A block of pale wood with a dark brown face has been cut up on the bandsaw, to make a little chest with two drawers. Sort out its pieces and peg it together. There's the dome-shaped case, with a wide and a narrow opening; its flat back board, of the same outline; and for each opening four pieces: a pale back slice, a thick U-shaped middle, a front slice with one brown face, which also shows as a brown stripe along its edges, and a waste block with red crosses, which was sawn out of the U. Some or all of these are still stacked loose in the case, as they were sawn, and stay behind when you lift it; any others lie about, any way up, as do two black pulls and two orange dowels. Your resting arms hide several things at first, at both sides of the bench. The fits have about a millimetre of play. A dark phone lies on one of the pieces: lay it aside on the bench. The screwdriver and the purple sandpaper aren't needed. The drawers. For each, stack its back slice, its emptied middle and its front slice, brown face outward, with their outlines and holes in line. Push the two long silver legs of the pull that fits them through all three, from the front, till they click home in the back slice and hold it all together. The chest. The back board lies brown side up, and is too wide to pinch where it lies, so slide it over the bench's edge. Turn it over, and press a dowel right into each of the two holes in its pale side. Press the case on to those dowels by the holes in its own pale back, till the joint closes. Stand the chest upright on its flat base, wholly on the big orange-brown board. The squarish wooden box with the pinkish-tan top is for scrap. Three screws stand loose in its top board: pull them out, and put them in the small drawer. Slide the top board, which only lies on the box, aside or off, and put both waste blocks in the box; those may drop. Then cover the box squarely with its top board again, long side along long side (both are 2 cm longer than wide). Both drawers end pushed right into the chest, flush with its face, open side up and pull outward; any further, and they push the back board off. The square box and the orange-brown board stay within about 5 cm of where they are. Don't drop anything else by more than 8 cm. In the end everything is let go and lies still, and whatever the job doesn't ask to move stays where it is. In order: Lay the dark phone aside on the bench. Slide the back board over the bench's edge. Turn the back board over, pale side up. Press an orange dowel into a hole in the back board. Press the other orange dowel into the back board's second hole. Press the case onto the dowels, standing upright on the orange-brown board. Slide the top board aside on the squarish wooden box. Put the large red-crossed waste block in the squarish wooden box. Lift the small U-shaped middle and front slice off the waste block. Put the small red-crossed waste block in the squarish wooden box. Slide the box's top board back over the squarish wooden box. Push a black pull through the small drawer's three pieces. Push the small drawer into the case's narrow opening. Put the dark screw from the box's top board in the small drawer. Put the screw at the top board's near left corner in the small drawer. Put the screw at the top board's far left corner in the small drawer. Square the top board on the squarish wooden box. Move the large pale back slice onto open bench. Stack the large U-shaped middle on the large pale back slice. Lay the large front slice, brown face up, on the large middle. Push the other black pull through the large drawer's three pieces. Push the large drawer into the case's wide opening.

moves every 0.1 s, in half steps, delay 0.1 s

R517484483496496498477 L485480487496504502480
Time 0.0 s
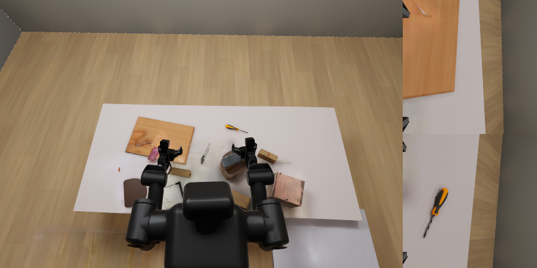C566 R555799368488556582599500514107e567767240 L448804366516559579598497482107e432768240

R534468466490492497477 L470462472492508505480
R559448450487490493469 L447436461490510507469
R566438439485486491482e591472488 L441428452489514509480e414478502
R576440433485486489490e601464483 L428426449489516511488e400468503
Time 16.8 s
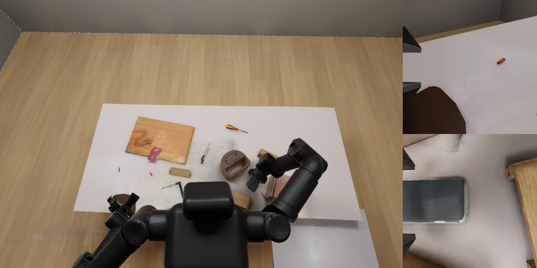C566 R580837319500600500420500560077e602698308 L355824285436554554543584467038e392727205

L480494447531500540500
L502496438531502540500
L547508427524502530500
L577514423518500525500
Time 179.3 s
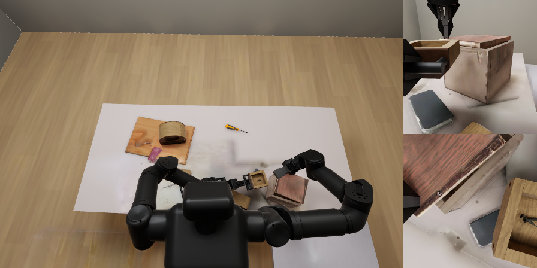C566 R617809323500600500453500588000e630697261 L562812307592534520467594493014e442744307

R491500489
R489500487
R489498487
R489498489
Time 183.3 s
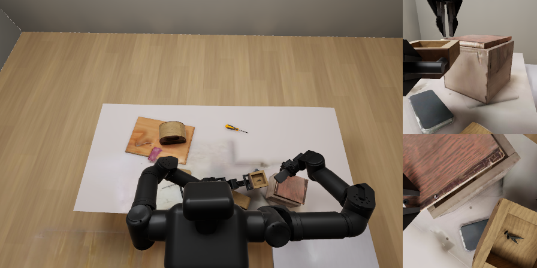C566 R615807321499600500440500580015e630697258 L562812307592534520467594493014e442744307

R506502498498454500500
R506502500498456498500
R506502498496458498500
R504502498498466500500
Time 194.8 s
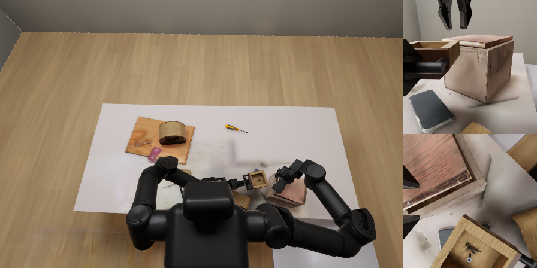C566 R610802310500600500430500572039e628710240 L562812307592534520467594493014e442744307

R614512496500524500535
R612512495500524500522
R610512497500524498513
R604510497500522498500
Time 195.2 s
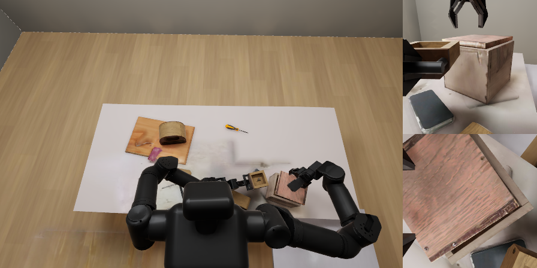C566 R632805309499600500444499583078e628709240 L562812307592534520467594493014e442744307

R582508497498516498500
R564506496498512498500
R532504498500506500500
R512502497
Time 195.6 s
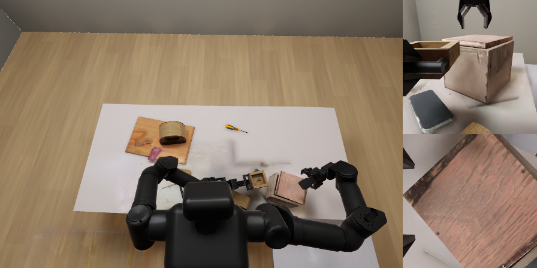C566 R647806309500600500453500588079e630706246 L562812307592534520467594493014e442744307

hold
hold
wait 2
R500522500
R500544500
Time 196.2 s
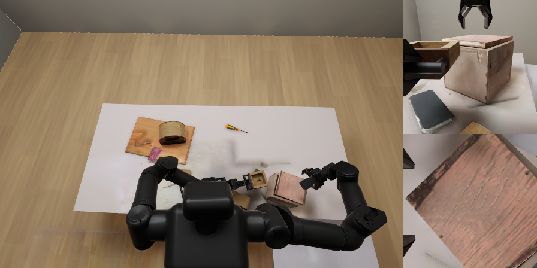C566 R648807309499600501454499589079e630705247 L562812307592534520467594493014e442744307

R504540494
R505526488494500496500
R495514482
R482508477
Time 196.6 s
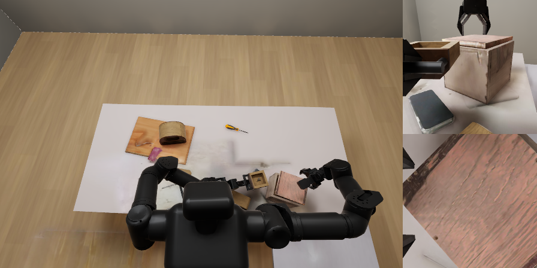C566 R648813309500600500454500589079e630699256 L562812307592534520467594493014e442744307

R465504492502498504500
R464498506504496504500
R466498500502496502500
R468500494500496500500
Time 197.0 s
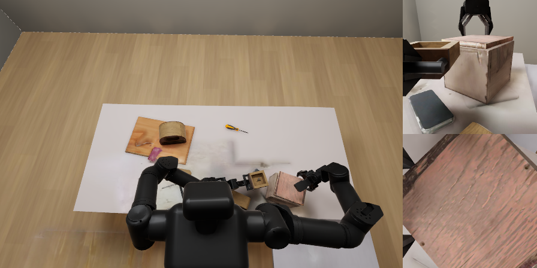C566 R643814307500600499452500588079e630705248 L562812307592534520467594493014e442744307

R478500495
R490500499
hold
hold
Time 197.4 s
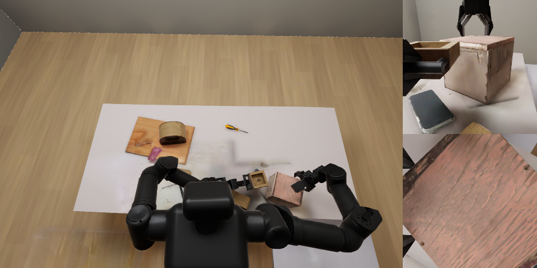C566 R640814307500600500451500587080e629707244 L562812307592534520467594493014e442744307

hold
R506486504 L473500510500490500490
R515472507 L445500518502478500490
R525460514 L415504522500470500490
R527456514 L401502519498466500490
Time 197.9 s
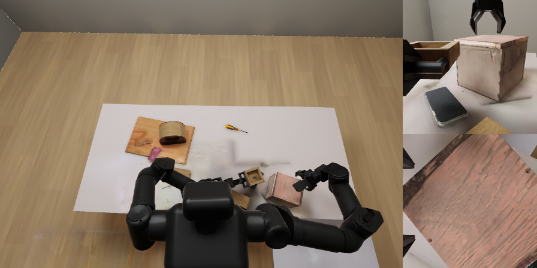C566 R641811307500600499451501587080e629707244 L556812311590534528467594491014e438745306

R504470506502482500500 L393504525498462500490e421524457
R480486497502464500500 L397502521498462498490e429522453
R463494492500454502500 L395502525498462498490
R460492495500450502500 L396502527500462498490
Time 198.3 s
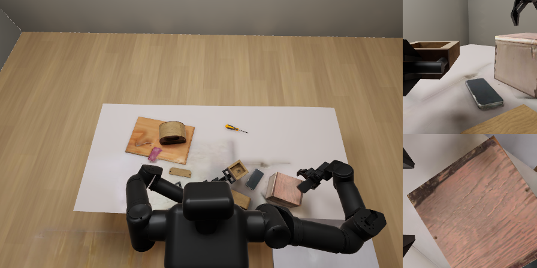C566 R640805308500600500436500577080e629706244 L532812317577534554472594482014e421749297

R460490497500448500500 L394502529500462500490
R458490497502446500500 L395504525498462500490
R458490495502446500491 L396500527498462498490
R456492495500448502491 L396502527498462498490
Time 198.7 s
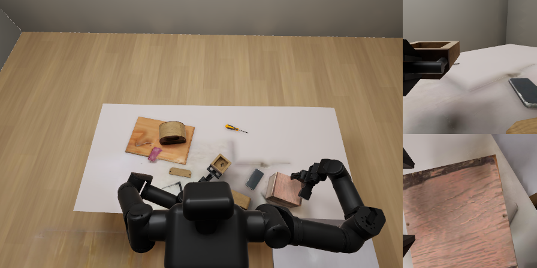C566 R633804306500600500414501551080e630705245 L513813323562533571477594476014e411751289

R456492495500448502491 L394502529500460498490
R458490497500448500495 L394502529500460500490
R452490499502448500500 L392502529500462500490
R448492497502446500500 L392500531500462498490
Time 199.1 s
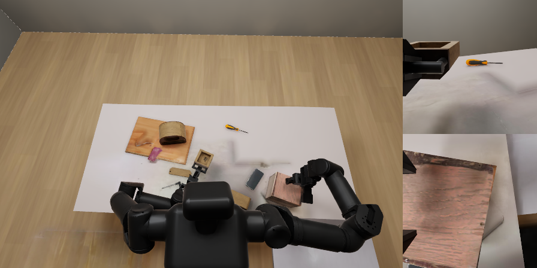C566 R624803304500600499401500510069e630704246 L488813330537533587486594470014e402752278

R432498497500446502500 L392502531500460498490
R419502493500446502500 L392500529500460500490
R403512488500450500500 L392500529500460500490
R389520485498456500500 L392500531502460500490
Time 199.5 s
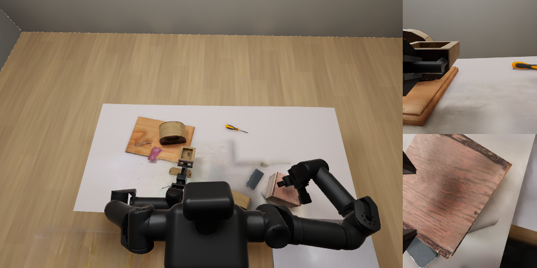C566 R610803304500600501404501472068e630702250 L465813337511533594496595468014e397752269

R387526484496464500500 L408502538502468500490
R391530481496472500500 L421504543500474500490e492492505
R392534479496480498500 L453502549500486500490e498492524
R392536479496484498500 L482498555
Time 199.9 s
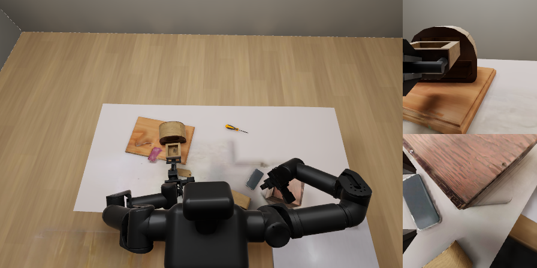C566 R586807303500600502412501452068e627693271 L448815344492533594503594467014e396751265

R391538483496488500500 L494498534
R389538485496492500500 L499498512
R389538485498492500500
R389538489498492500500
